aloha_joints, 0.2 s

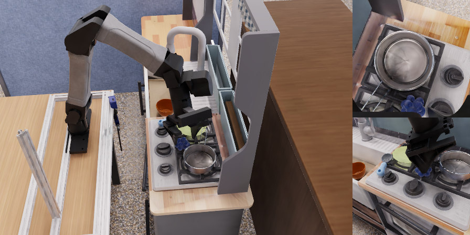R joints -14 103 70 -43 21 54, 339 -111 44, 14 -40 -90, -94 -33 0, 59. Camera 250 -908 899, 6 72 -69, 100 -9 -1
[-0.242, 1.791, 1.230, -0.751, 0.362, 0.945, 0.79]

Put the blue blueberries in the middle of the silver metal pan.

[-0.250, 1.816, 1.209, -0.726, 0.336, 0.931, 0.79]
